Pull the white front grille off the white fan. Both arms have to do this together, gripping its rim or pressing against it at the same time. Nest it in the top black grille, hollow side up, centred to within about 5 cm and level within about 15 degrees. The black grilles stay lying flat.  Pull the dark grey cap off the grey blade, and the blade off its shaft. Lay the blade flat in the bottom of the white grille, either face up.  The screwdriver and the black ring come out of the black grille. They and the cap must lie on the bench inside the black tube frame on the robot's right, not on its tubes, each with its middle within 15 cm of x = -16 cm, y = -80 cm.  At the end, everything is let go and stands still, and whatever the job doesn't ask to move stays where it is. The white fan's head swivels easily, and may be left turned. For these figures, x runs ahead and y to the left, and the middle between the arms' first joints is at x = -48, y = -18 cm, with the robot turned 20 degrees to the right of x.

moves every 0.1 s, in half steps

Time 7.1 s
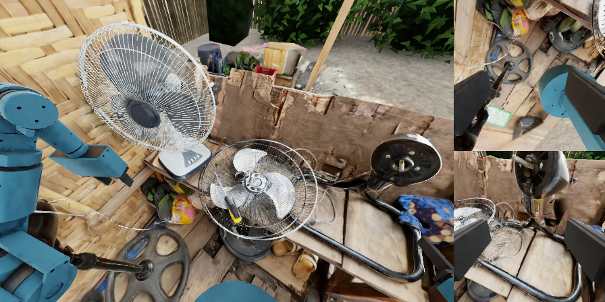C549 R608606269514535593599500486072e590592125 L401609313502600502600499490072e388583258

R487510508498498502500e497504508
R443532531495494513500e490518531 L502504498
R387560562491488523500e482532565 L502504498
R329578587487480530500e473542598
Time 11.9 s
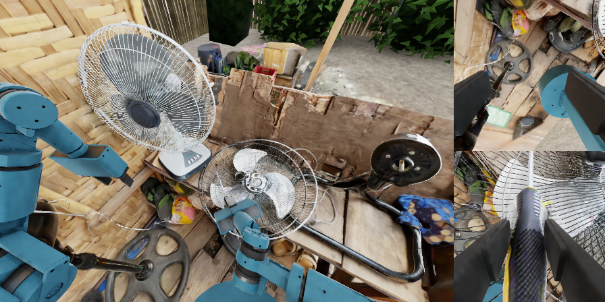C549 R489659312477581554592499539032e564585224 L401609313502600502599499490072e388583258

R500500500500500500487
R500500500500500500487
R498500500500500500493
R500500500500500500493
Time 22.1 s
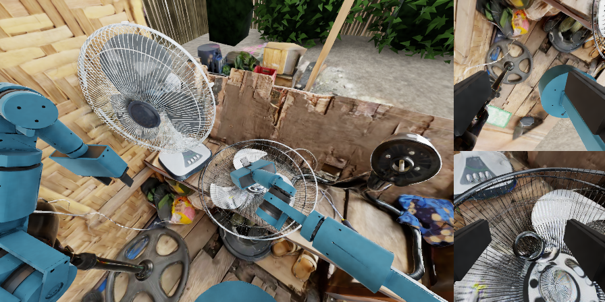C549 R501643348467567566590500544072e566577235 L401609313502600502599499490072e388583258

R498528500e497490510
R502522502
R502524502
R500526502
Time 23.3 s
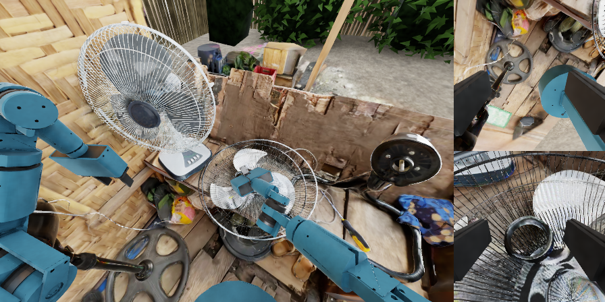C549 R500656348467566567590500544071e553571236 L401609313502600502599499490072e388583258

R499506506500500500495e522482534
R510514503499498494493e513486525
R510508503499498494493e499490512
R505500505502498498493
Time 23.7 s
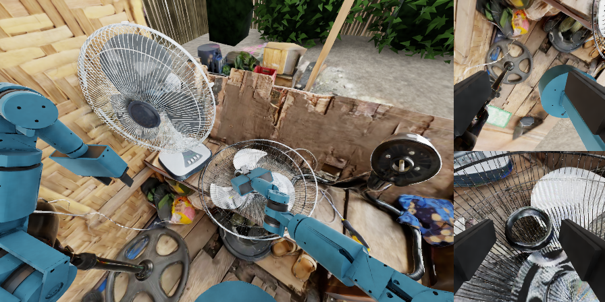C549 R501657349468567567590499544061e555569239 L401609313502600502599499490072e388583258

R500500502502500500493
R502500500500500500493
R502502500498500500493
R500500500500500500493
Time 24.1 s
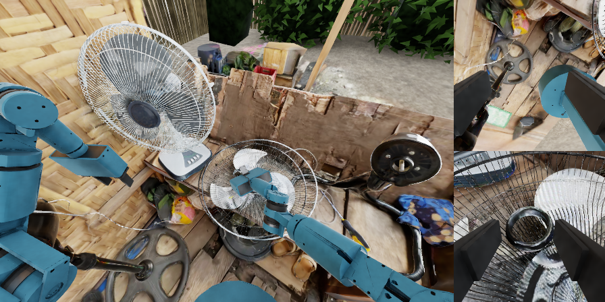C549 R500657349467567567590499544049e555569239 L401609313502600502599499490072e388583258

R500500500502500498493
R500500500500502500493
R500500500500500500493
R502500500500500500493
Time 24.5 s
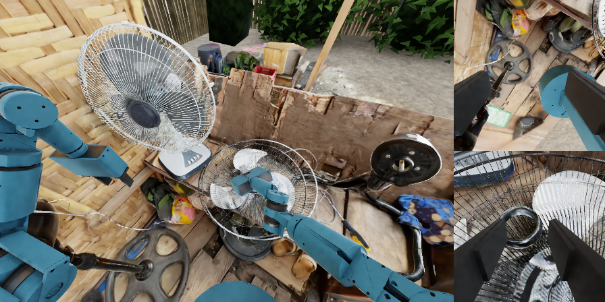C549 R501657349468566568590498544038e555569239 L401609313502600502599499490072e388583258

R500500500500500500493
R500500500498500502493
R502500500500500500493
R500500500500500500493
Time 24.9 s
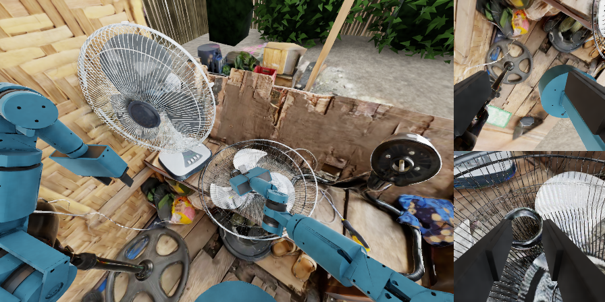C549 R500656349467566567590499544027e555569239 L401609313502600502599499490072e388583258

R500500502500500500493
R500500500500500500493
R500500500500500500493
R500500500500500500493
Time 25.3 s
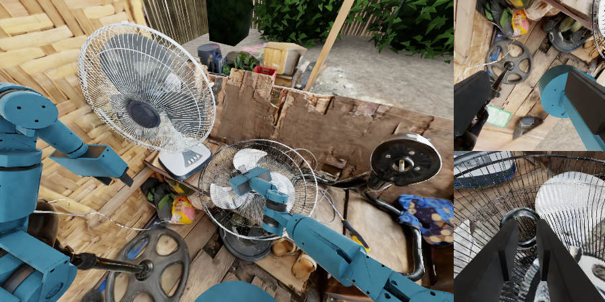C549 R500656349467566567590499544016e555568239 L401609313502600502599499490072e388583258

R502500500500500500493
R500500500500500500494
R500500500500500500495
R500500500500500500495
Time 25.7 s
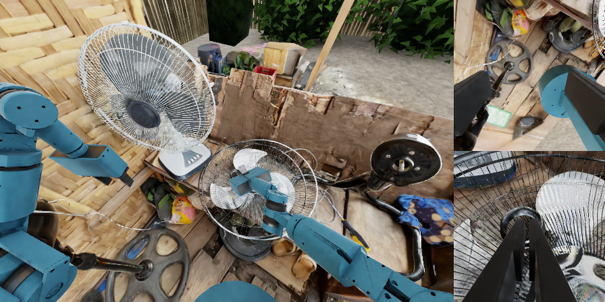C549 R499656349467566567589499545002e555569239 L401609313502600502599499490072e388583258

hold
hold
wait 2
R502470500
R504440498
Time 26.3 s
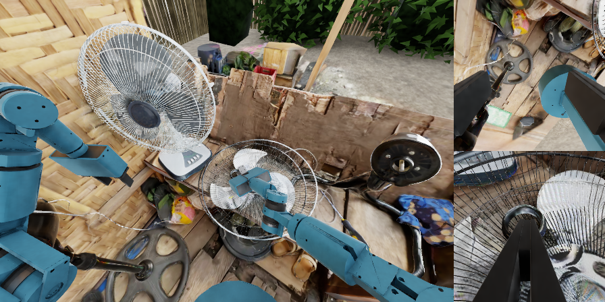C549 R499656347468568566589498546000e561569240 L401609313502600502599499490072e388583258

R527414487e667510534
R550400482505504505500e670506526
R564424464
R560440448
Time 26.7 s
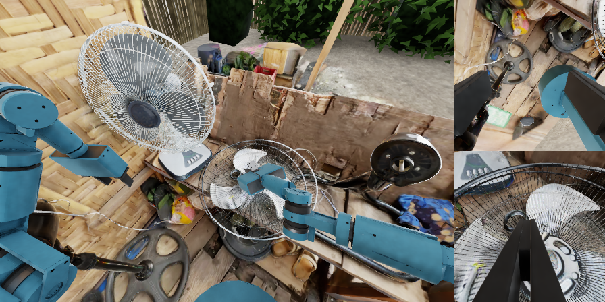C549 R509639340468567567590500544000e591571244 L401609313502600502599499490072e388583258

R560444444
R564446448
R562446446
R562446446
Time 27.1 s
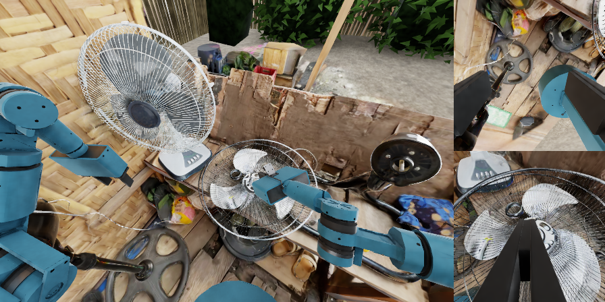C549 R521628328467567567590500544000e611570240 L401609313502600502599499490072e388583258

R560446446
R560446444
R560444444
R562444446
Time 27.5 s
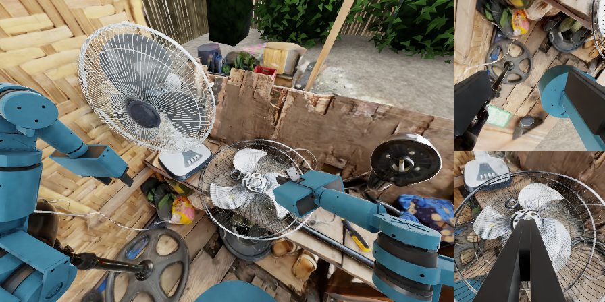C549 R533616316467567567590500544000e626568235 L401609313502600502599499490072e388583258

R537470469e537500475
R511494493e507508487
hold
hold
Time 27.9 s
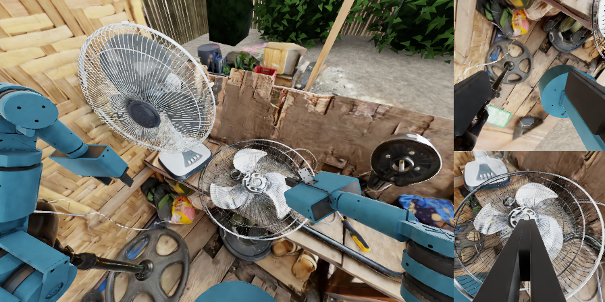C549 R537613314468567567590500544000e630568232 L401609313502600502599499490072e388583258

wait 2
L504502502e502500500
L514508512502500500500e504500500
L525514525506500499500e508500501
L537522538508502499500e510500501
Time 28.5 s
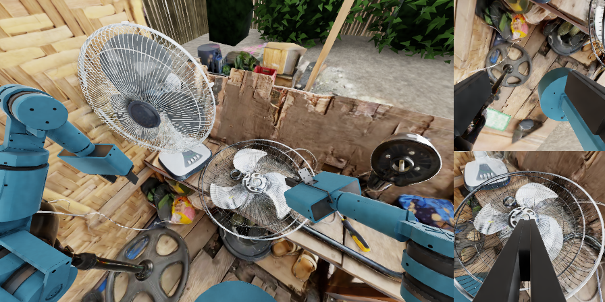C549 R537613314468567567590500544000e630568232 L405611317502600505599498490072e389583258

L550530546510504499500e514500500
L561534553514504498500e518502500
L571540558516504498500e522502499
L580544561516506498500e524500501
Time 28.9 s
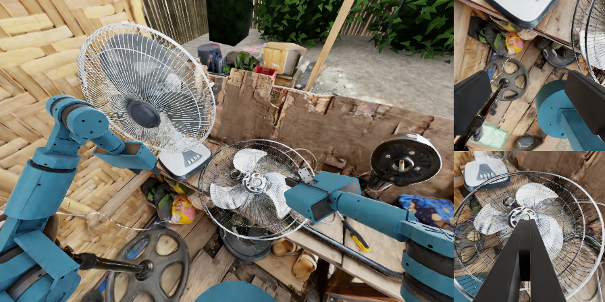C549 R537613314468567567590500544000e630568232 L419619330504599516599498487072e393583258

L586546564518508498500e525500503
L594546563520508498500e526500501
L600546559522510497500e528500501
L605544554524514497500e530500498
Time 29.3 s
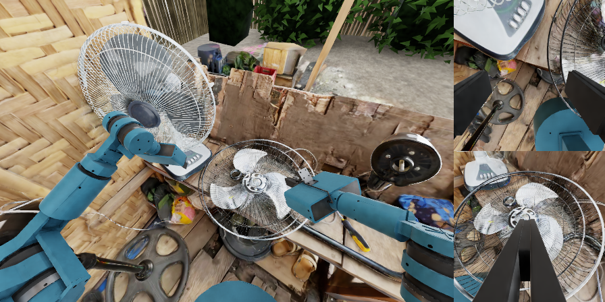C549 R537613314468567567590500544000e630568232 L440628344508594532598499479072e399583258

L608544545524516497500e530500498
L611542539522516495500e530498498
L612536531521518493500e530498500
L612532523521520493500e528498499
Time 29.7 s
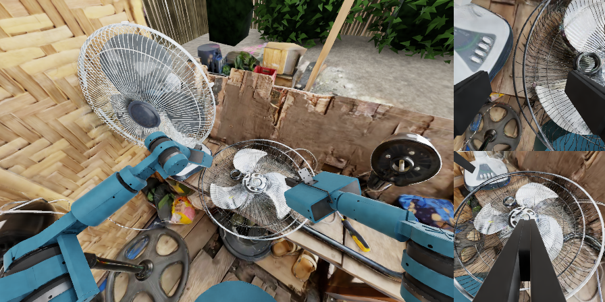C549 R537613314468567567590500544000e630568232 L464636352517587546594499466072e405583258

L606528513521520493500e528498499
L601524506519520494500e526498497
L593522499515520494500e526496499
L584518494513518494500e522496499
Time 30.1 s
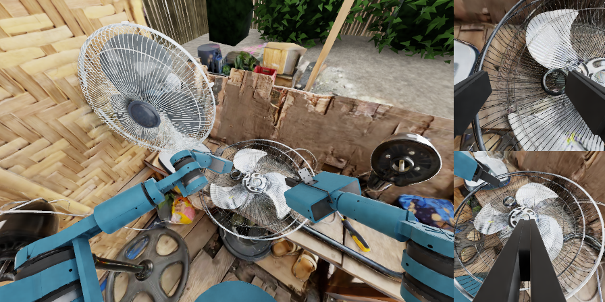C549 R537613314468567567590500544000e630568232 L485641354529579554588500453072e410582258

L571514491511516495500e518498500
L557512489510514497500e514498498
L541508491506510497500e510498499
L521504493502506498500e506500499
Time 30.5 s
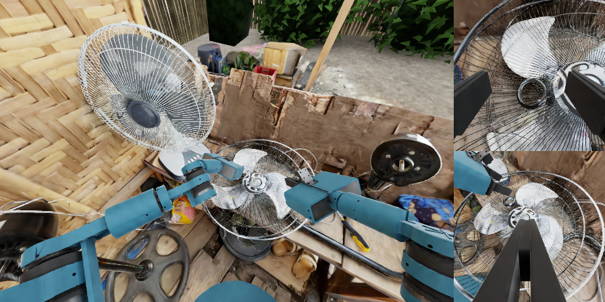C549 R537613314468567567590500544000e630568232 L496643352536574556584501445072e413582258

L508502497e502500498
hold
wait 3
R500500500500500500540 L500512500
R500500500500500500540 L500524500
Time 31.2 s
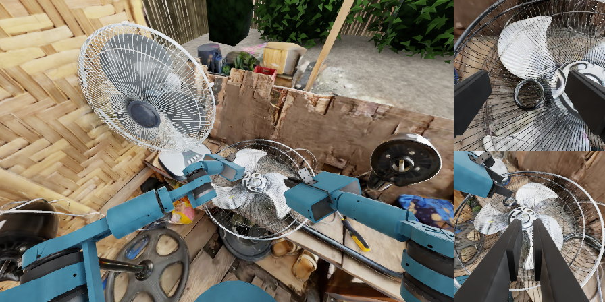C549 R537613314468567567590500544018e630568232 L497645352537574556583501444072e414582257

R498498500500500500540 L500528498
R500500500500500500540 L502528498
R500500500500500500531 L502530498
R500500500500500500515 L502528500e501494508
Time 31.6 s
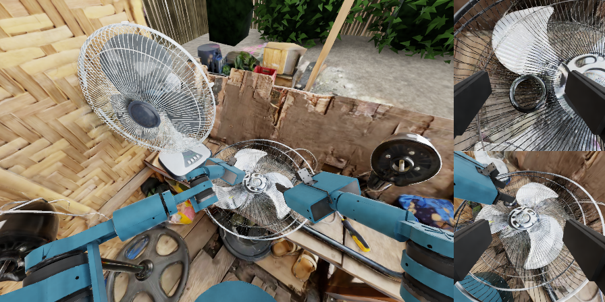C549 R537613314468567567590500544071e630568232 L498651351537574556583500444072e416582257

L500518500e497492510
L498516500
L500524500
L500528500
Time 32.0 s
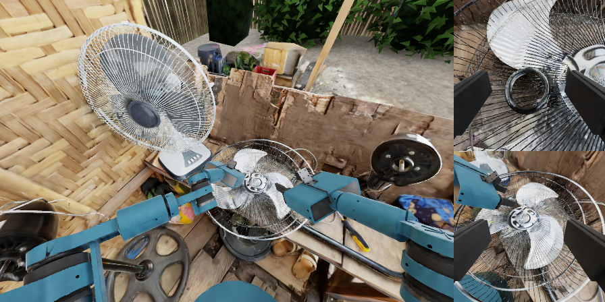C549 R537613314468567567590500544072e630568232 L497656351537574556583501444072e416581257

L502528500
L500520500
L500506500500500500495
L500500500500500500495
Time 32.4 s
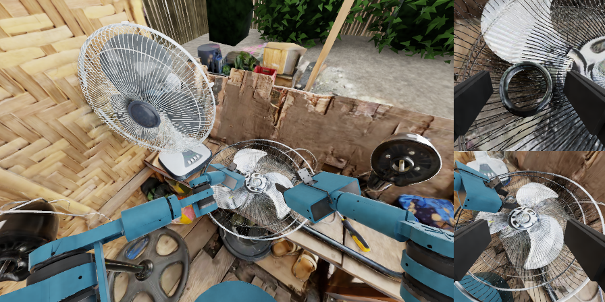C549 R537613314468567567590500544072e630568232 L497660351537574556583501444069e418581257

L500500500500500500493
L500500500500500500493
L500500500500500500493
L500500500500500500493
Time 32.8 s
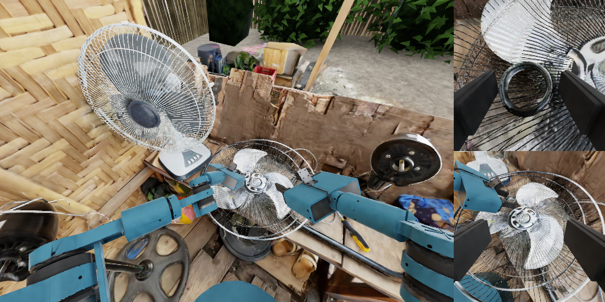C549 R537613314468567567590500544072e630568232 L497660351537574556583501444058e418581257

L500500500500500500493
L500500500500500500493
L500500500500500500493
L500500500500500500493
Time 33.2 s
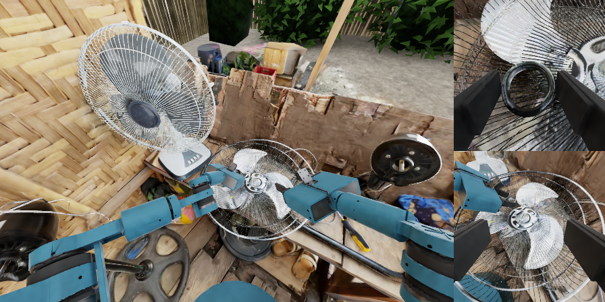C549 R537613314468567567590500544072e630568232 L497660351537574556583501444052e418581257

L500498500500500500495
L500500500500500500495
L500488498500500500506
L500478496
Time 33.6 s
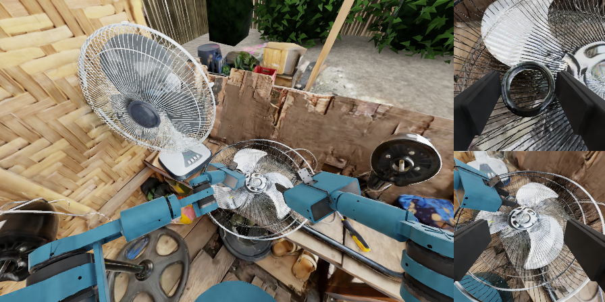C549 R537613314468567567590500544072e630568232 L498657351538574556583500444052e418581257

L500478496
L499484492
Re497508494 L502486486
Re497510492 L500490486
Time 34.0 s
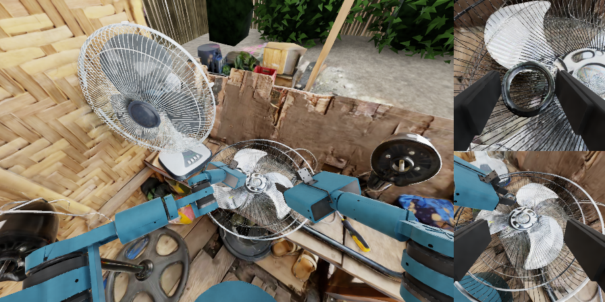C549 R537613314468567567590500544072e630569231 L499653349538574556583500444052e415583256

L501492488
L501492488
L501492488
L499494490
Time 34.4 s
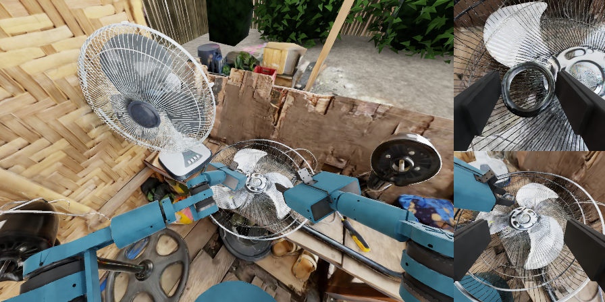C549 R537613314468567567590500544072e630569231 L499651347538574556583500444052e414584254

L499494492
L501494492
L501494494
L499496494
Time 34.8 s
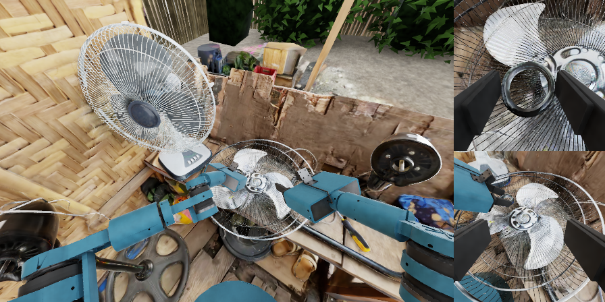C549 R537613314468567567590500544072e630569231 L499650345538574556583500444052e413585254

L499496494
L500498496
L500498496
L500496496
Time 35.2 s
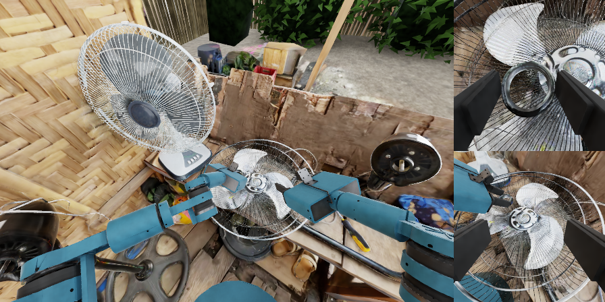C549 R537613314468567567590500544072e630569231 L499649344538574556583500444052e412586253

L502496496
L502498496
L500498496
L500498496
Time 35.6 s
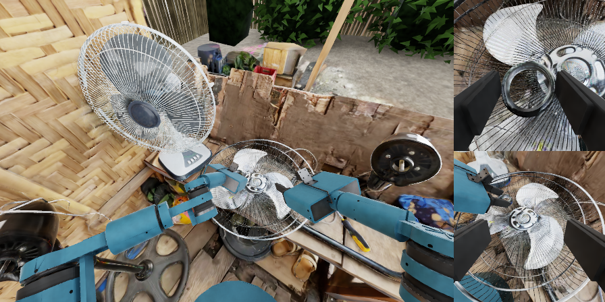C549 R537613314468567567590500544072e630569231 L499649343538574556583500444052e412586253

L500498496
L500496496
L500498496
L502498496
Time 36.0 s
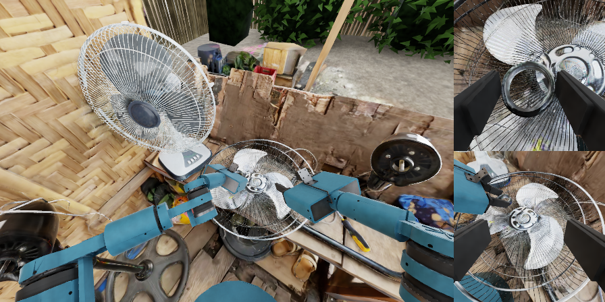C549 R537613314468567567590500544072e630569231 L499648342538574556583500444052e411587252

Re495508495 L502498496
Re497508494 L500498498
hold
hold
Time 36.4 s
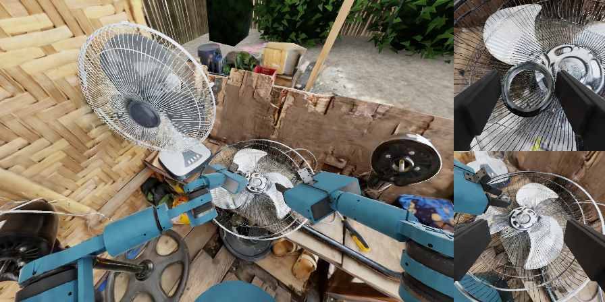C549 R537613314468567567590500544072e629570230 L499648342538574556583500444052e411587251

hold
L500520482e502512482
L502558445e500532452
L504566435e500534446
L502536464e499516472
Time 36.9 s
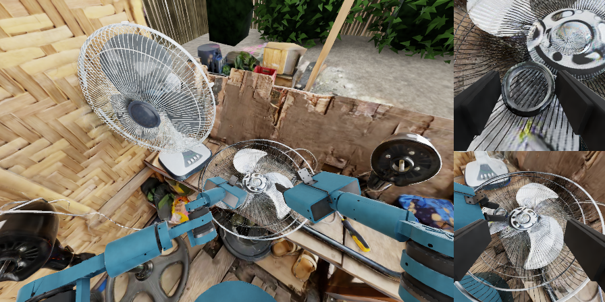C549 R537613314468567567590500544072e629570230 L498658333537575556583501444052e411592244

L501508490
hold
hold
hold
L500500500500500500516
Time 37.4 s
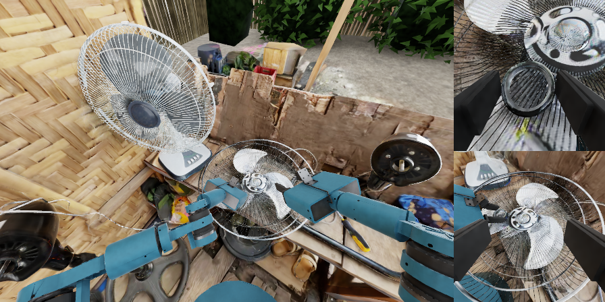C549 R537613314468567567590500544072e629570230 L498659332537575556583501444056e411592244

L500500502500500500516
L500500500500500500508
hold
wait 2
L500464500
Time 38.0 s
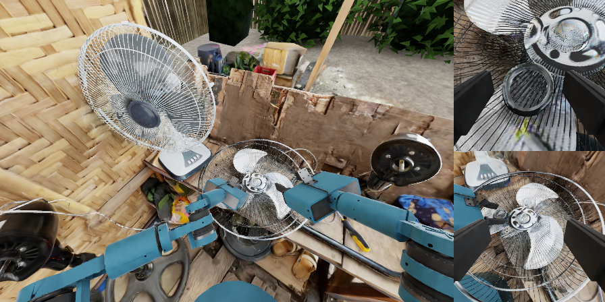C549 R537613314468567567590500544072e629570230 L498657332537574556583500444067e410592244

L498430500
L486416502
L472414503
L464412502e472502503
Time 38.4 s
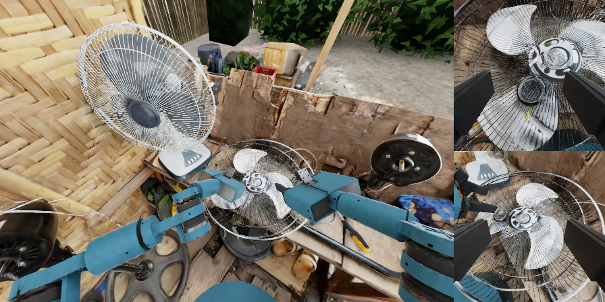C549 R537613314468567567590500544072e629570230 L495639332538574556583500444067e405591247

L460412503e476502503
L460414501
L458412503
L460410503
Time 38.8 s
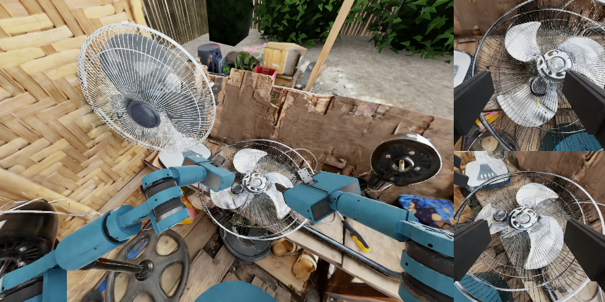C549 R537613314468567567590500544072e629570230 L487620332538574555583500444067e400590249

L460410503
L458412503e490488519
L458412505e494486521
L462410503
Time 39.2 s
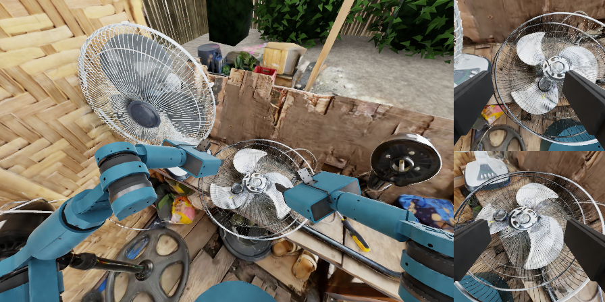C549 R537613314468567567590500544072e629570230 L477602332538574555583500444067e397587254

L460408503
L476448503
L495486505
hold
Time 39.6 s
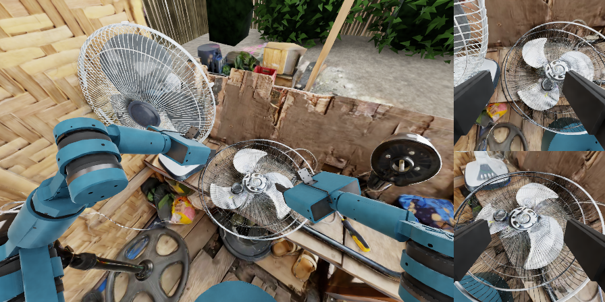C549 R537613314468567567590500544072e629570230 L473593333537574556583500444067e396584258

hold
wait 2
R497502504e494502501
R486508518502500500500e480508504
R474518533e461516509
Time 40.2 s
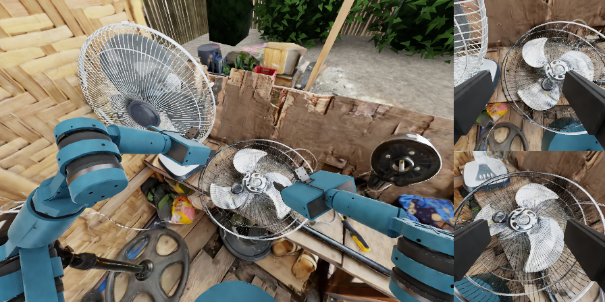C549 R535615316468566568590499544072e626572231 L473593333537574556583500444067e396584258

R459526547502498498500e443522513
R448532555e425524515
R440538558e413526512
R434546554498498498500e402526510
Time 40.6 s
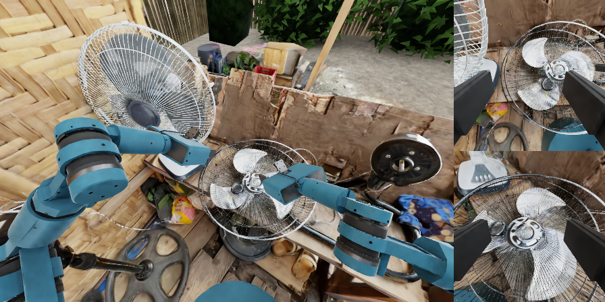C549 R525622329468567568589497545072e610577233 L473593333537574556583500444067e396584258

R429552547e394524507
R426558537496498498500e391520501
R426562525494498497500e391516497
R427562511492498499500e394510493
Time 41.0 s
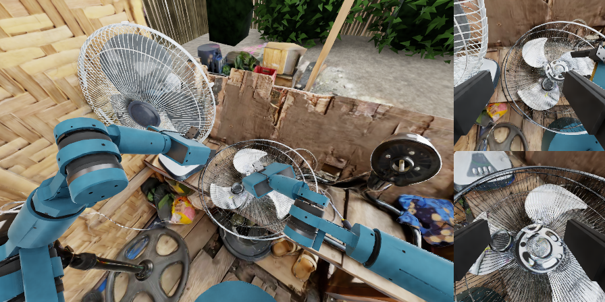C549 R510635336469570565589497546072e588581234 L473593333537574556583500444067e396584258

R429562498492496499500e404506487
R438558489492496499500e414502486
R446550482492496499500e430500486
R460536483494498499500e448498490
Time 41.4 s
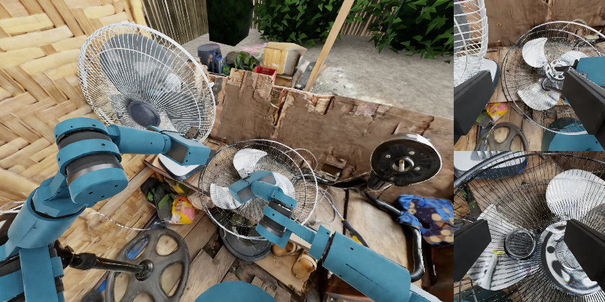C549 R499646334468573560587498549072e572581231 L473593333537574556583500444067e396584258

R477518491496498500500e471498493
R490508497e488500497
hold
hold
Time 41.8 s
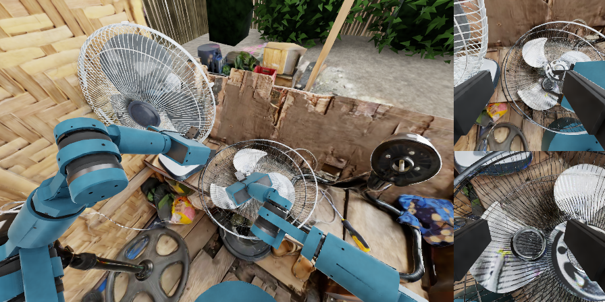C549 R497648333467574559587499549072e569581231 L473593333537574556583500444067e396584258

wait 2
R500512500
R498524502
R498528502
R498520502e502488514
